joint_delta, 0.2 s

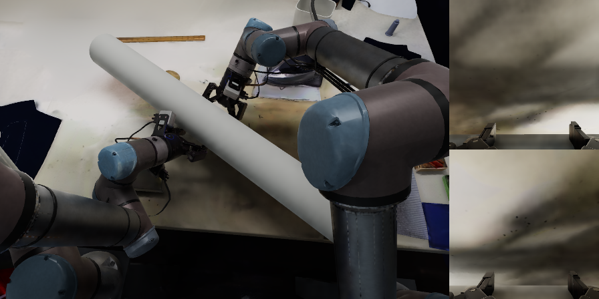R joints 110 -43 69 -84 -54 -135, 500 102 70, -60 41 -69, -57 -82 1, 87. L joints 39 -70 153 -216 -78 -11, 428 154 74, 59 -40 -70, 57 82 0, 87. Camera 73 -1 773, 42 8 -90, 9 -99 -5

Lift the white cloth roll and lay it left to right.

R540547386617454407501 L386458537558662312501
